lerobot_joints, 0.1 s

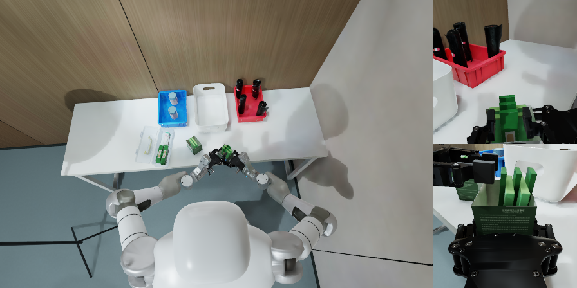R joints 33 43 -72 -75 51 -19 5, 510 -93 52, 71 66 -26, 68 -73 0, 65. L joints -58 25 105 -75 -64 -31 12, 508 -62 121, 66 -75 -9, -75 -66 -1, 34. Camera 64 -21 1286, 39 -1 -92, -5 -100 -1
{"right_j1.pos": 33.5, "right_j2.pos": 42.8, "right_j3.pos": -72.2, "right_j4.pos": -74.9, "right_j5.pos": 51.4, "right_j6.pos": -18.9, "right_j7.pos": 5.2, "right_grip.pos": 92, "left_j1.pos": -57.6, "left_j2.pos": 25.2, "left_j3.pos": 105.5, "left_j4.pos": -74.8, "left_j5.pos": -63.9, "left_j6.pos": -31.5, "left_j7.pos": 11.9, "left_grip.pos": 48}

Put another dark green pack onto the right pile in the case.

{"right_j1.pos": 33.5, "right_j2.pos": 42.8, "right_j3.pos": -72.2, "right_j4.pos": -74.9, "right_j5.pos": 51.4, "right_j6.pos": -18.9, "right_j7.pos": 5.2, "right_grip.pos": 87, "left_j1.pos": -56.7, "left_j2.pos": 23.3, "left_j3.pos": 105.1, "left_j4.pos": -71.8, "left_j5.pos": -64.2, "left_j6.pos": -32.9, "left_j7.pos": 10.9, "left_grip.pos": 47}
